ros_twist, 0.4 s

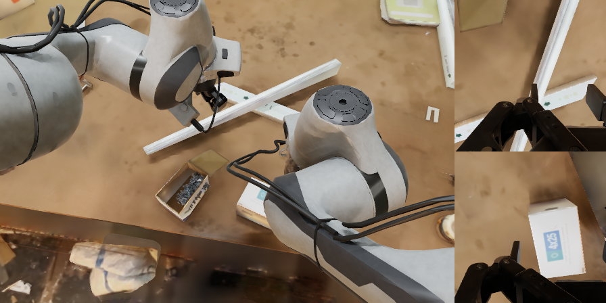R 346 -146 185, -1 -1 -100, -84 55 0, 88. L 566 65 207, 20 -6 -98, 68 72 9, 55. Camera 119 -18 851, 43 3 -90, 8 -100 0

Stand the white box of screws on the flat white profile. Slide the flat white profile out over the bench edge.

right_twist: {linear: {x: -0.001, y: 0.061, z: -0.082}, angular: {x: -0.14, y: 0.06, z: 0.29}}
right_gripper: {position: 0.088}
left_twist: {linear: {x: 0.123, y: -0.166, z: -0.113}, angular: {x: 0.13, y: 0.07, z: -0.37}}
left_gripper: {position: 0.056}
